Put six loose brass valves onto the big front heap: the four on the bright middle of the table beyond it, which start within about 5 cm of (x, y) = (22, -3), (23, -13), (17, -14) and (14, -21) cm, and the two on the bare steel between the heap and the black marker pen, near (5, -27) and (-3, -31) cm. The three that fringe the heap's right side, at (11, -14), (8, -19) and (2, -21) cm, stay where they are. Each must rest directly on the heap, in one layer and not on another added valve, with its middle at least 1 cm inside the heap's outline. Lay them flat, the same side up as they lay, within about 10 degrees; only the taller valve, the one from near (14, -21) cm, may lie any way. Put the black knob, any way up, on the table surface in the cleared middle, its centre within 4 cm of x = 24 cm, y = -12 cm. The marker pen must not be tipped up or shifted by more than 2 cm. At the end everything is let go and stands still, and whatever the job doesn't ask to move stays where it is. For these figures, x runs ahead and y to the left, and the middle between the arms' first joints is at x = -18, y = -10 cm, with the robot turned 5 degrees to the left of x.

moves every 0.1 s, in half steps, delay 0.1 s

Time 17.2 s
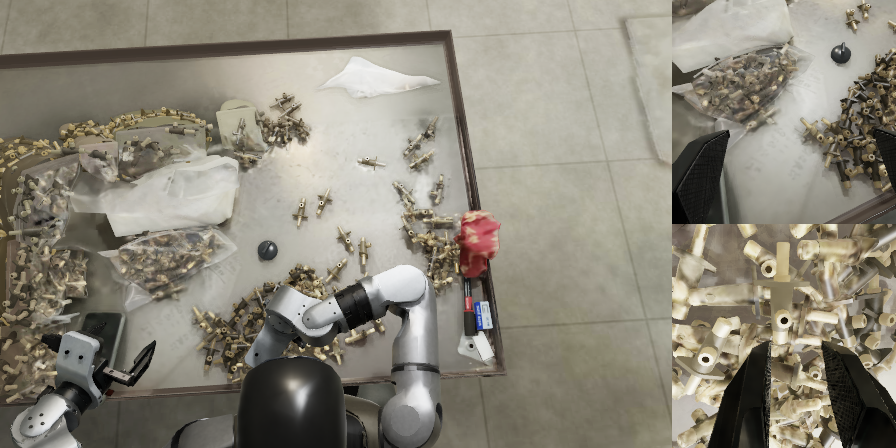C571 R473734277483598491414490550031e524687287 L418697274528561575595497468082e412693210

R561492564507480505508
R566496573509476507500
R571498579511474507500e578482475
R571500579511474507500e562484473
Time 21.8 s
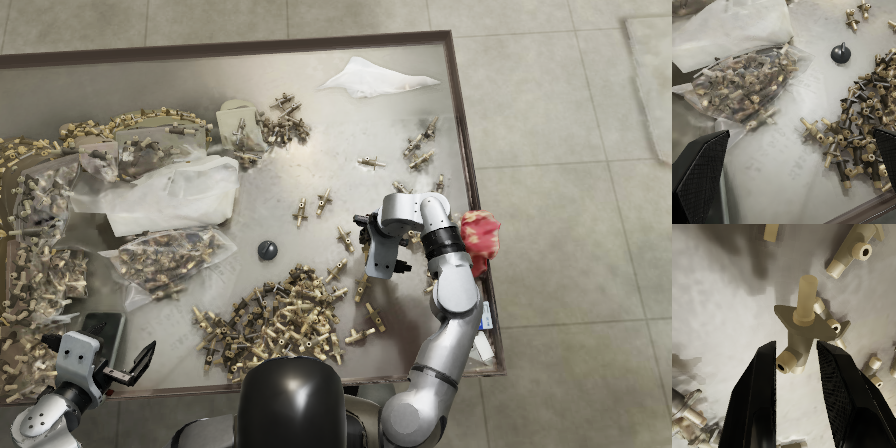C571 R512736320475597501404475512021e540685284 L418697274528561575595497468082e412693210

R496492503
R498492504
R496496501
hold
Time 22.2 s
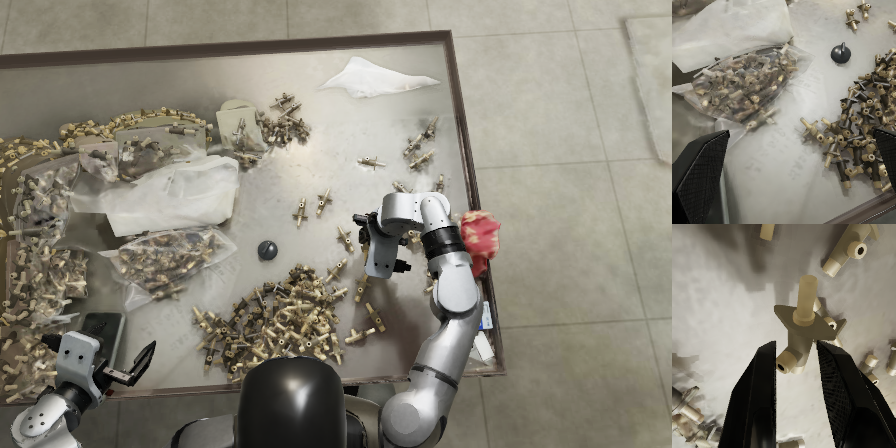C571 R511735320474597501404474511021e540685284 L418697274528561575595497468082e412693210

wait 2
R495496493502504500490
R490496487502506500490
R470496464500512500490
R454496448498518500490
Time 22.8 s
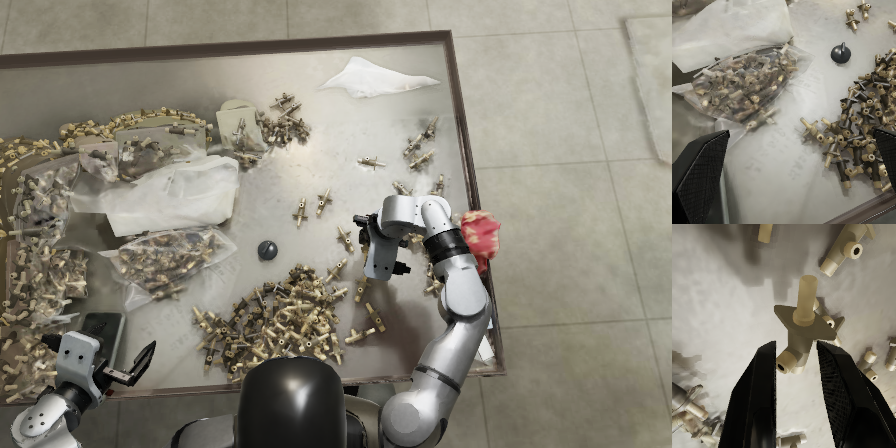C571 R511734319474597504404474514021e544684282 L418697274528561575595497468082e412693210

R444492433498524502490
R436492428500526502490
R437494426500526502490
R437496426502528502490
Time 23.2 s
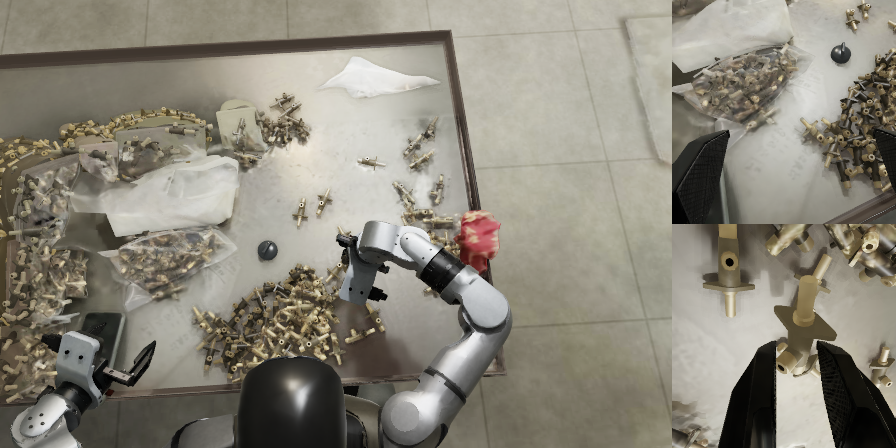C571 R502733308476597506407475527021e549683279 L418697274528561575595497468082e412693210

R442500428502530502490
R444502429502530502490
R455514442502524500490
R465524455502522500490
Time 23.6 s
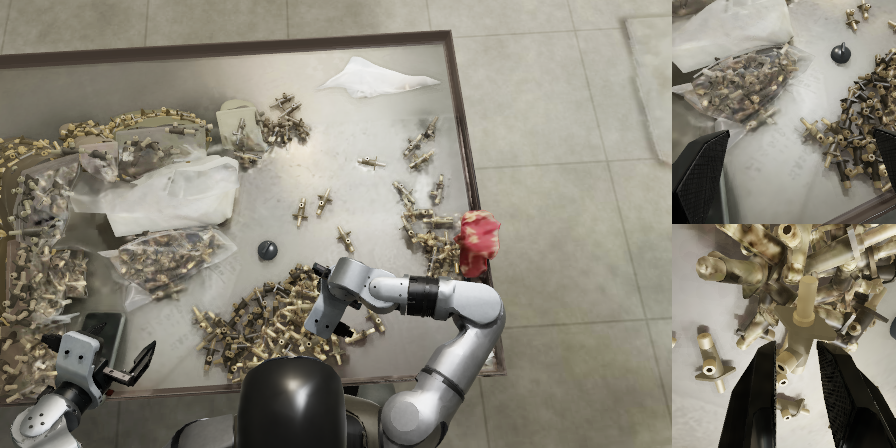C571 R491733294476597509413475542021e547685280 L418697274528561575595497468082e412693210

R479526477504514500490
R487526488504510502490
R494520497504504502490
R494514499
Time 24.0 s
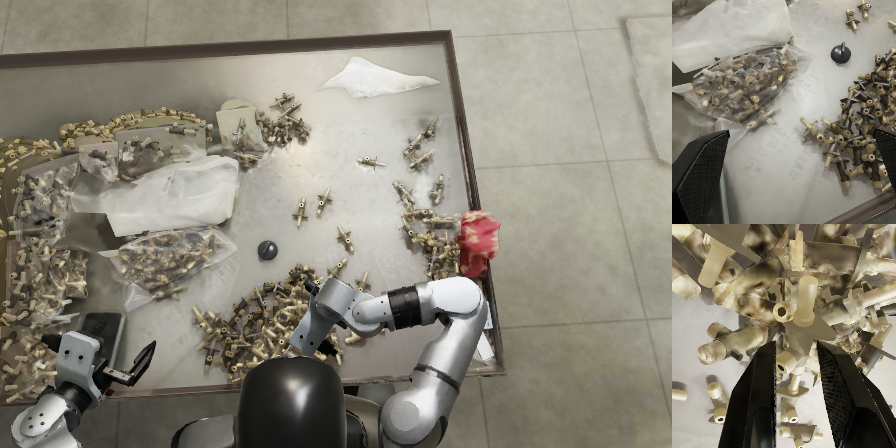C571 R488738289478597511417476550021e542688283 L418697274528561575595497468082e412693210

R494506501504498502522
R494502501504498502522
R494500501504500502517
R496500501
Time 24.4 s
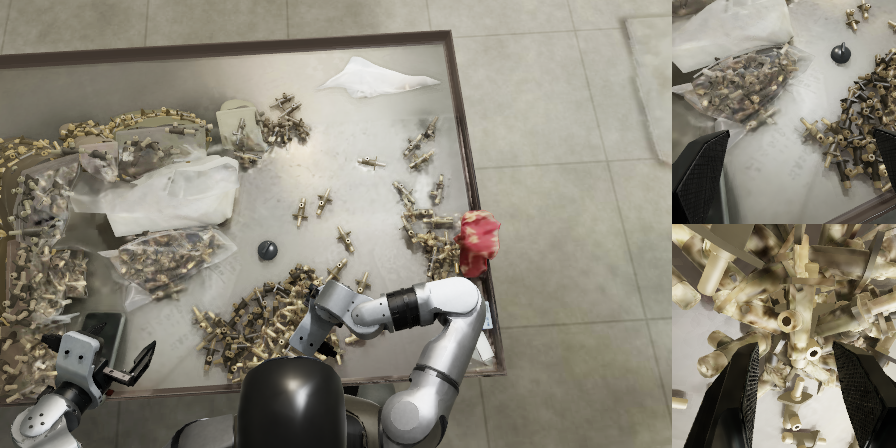C571 R488739289479597511417476550040e542689283 L418697274528561575595497468082e412693210

R494500501
R496500500
hold
hold
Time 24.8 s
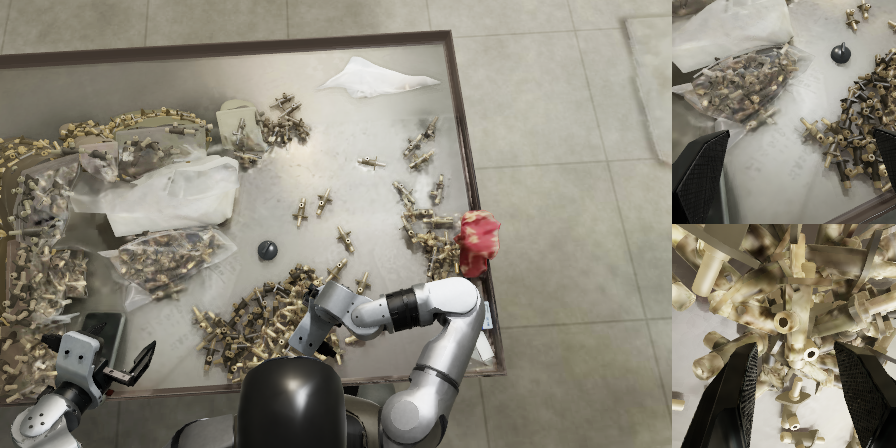C571 R488739289478597512417475550041e542689283 L418697274528561575595497468082e412693210

hold
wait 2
R500490500
R500482500
R504468502496504501500
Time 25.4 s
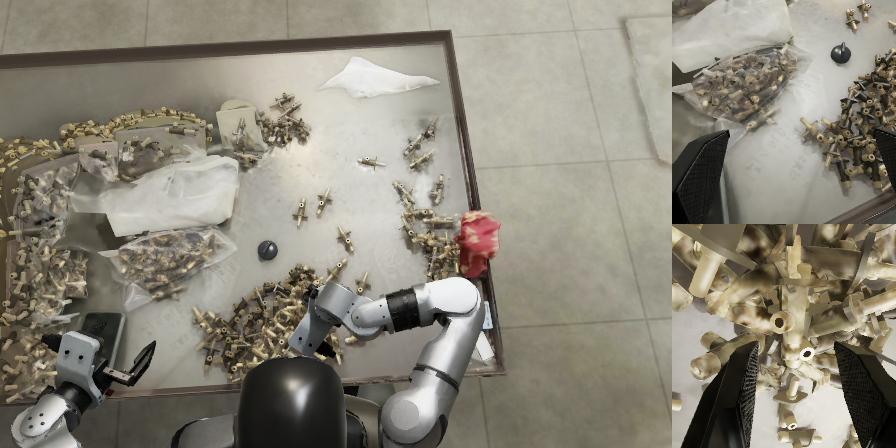C571 R487738289477596513417473549041e542689283 L418697274528561575595497468082e412693210

R507460507494512501500
R514468520487532508495
R520480533482548514500
R528492548475568519500
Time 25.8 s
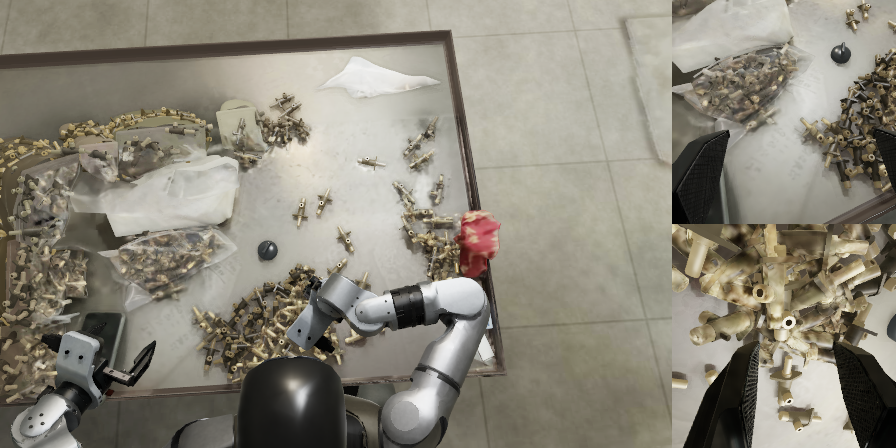C571 R489733291475596512424473559039e543688282 L418697274528561575595497468082e412693210

R529494558473578523500
R532496564471584525500
R534496567471586525500
R534498567471586525500
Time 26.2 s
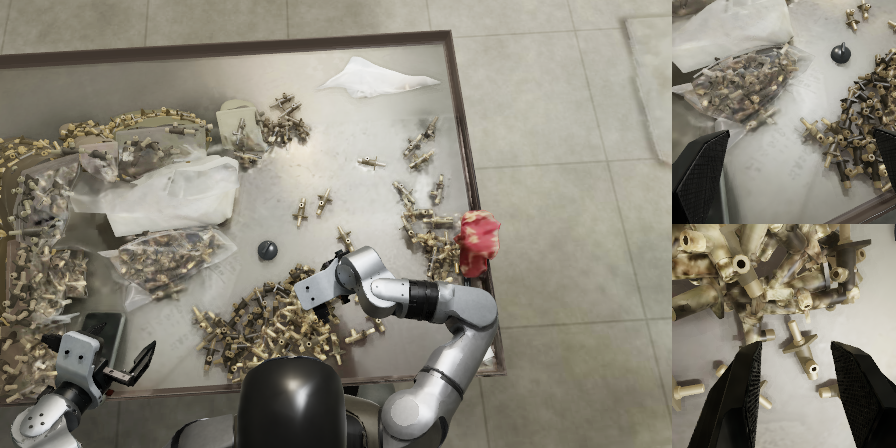C571 R494733301468594509463478590037e547692279 L418697274528561575595497468082e412693210

R534500565471586525500
R532504564473586525500
R532504564473586525500
R531504556475576523500
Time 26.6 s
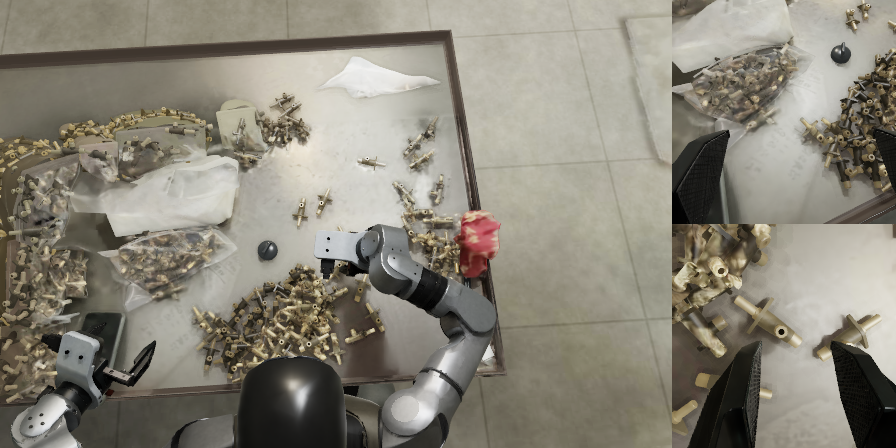C571 R500734312460591512516494598037e547696278 L418697274528561575595497468082e412693210

R528502550477568519500
R520502535482548514500
R515500522487532510500
R509496511495514505500
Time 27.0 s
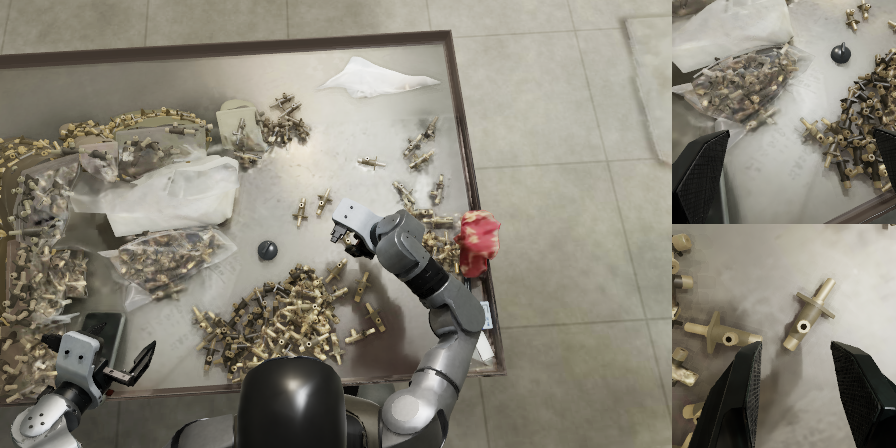C571 R504736320457588517551509586037e544699279 L418697274528561575595497468082e412693210

R501496504500506504500
R498496502
R496496500
R494496499
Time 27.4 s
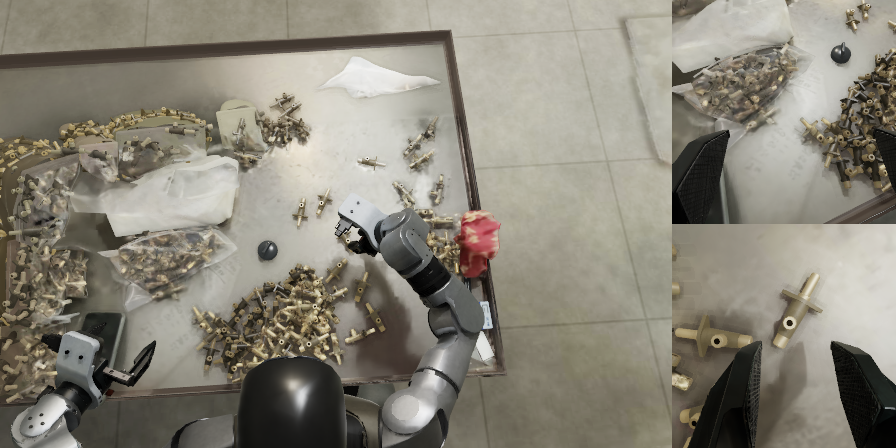C571 R505736321456588518556511582037e544699279 L418697274528561575595497468082e412693210

R494496499
R496496500
R498496500
hold
